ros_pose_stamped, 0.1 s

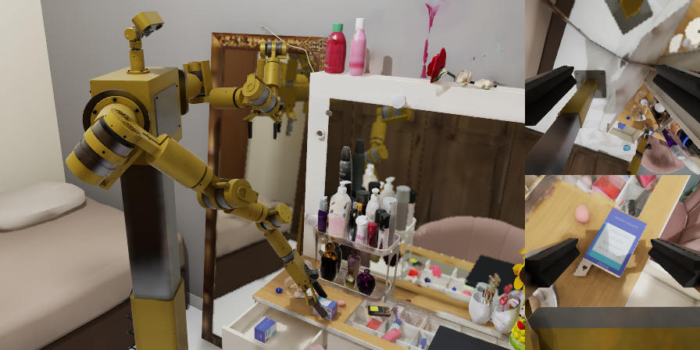R 556 -87 141, 56 -1 -83, -1 -100 0, 90. L 285 491 557, -1 1 -100, 100 0 -1, 91. Camera 479 -1436 1104, -9 93 -34, 99 10 0
right_pose: {position: {x: 0.5564, y: -0.0867, z: 0.1410}, orientation: {x: 0.956, y: -0.004, z: 0.295, w: 0.002}}
right_gripper: {position: 0.0898}
left_pose: {position: {x: 0.2847, y: 0.4915, z: 0.5566}, orientation: {x: -0.707, y: -0.708, z: 0.001, w: 0.005}}
left_gripper: {position: 0.0910}

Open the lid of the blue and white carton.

right_pose: {position: {x: 0.5581, y: -0.0868, z: 0.1415}, orientation: {x: 0.956, y: -0.008, z: 0.295, w: 0.003}}
right_gripper: {position: 0.0842}
left_pose: {position: {x: 0.2848, y: 0.4915, z: 0.5566}, orientation: {x: -0.706, y: -0.708, z: 0.001, w: 0.005}}
